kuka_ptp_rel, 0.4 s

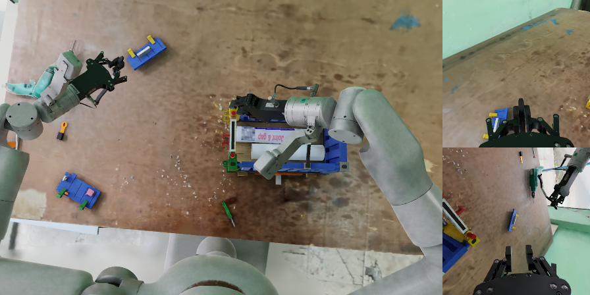R joints 123 37 -108 -85 36 -33 51, 448 21 379, 8 75 -66, 21 63 75, 22. L joints -114 85 116 -94 -80 15 -30, 532 338 292, 75 -55 -37, -60 -80 -4, 8. Camera 265 32 1150, 12 2 -99, 16 -99 0

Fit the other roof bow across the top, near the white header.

R: PTP_REL {A1 -3.56, A2 -2.07, A3 1.46, A4 4.06, A5 7.22, A6 -0.16, A7 -1.31}
R: GRIP(21.6)
L: PTP_REL {A1 -1.17, A2 -1.47, A3 -1.49, A4 0.25, A5 1.43, A6 -6.01, A7 -5.49}
L: GRIP(0.0)
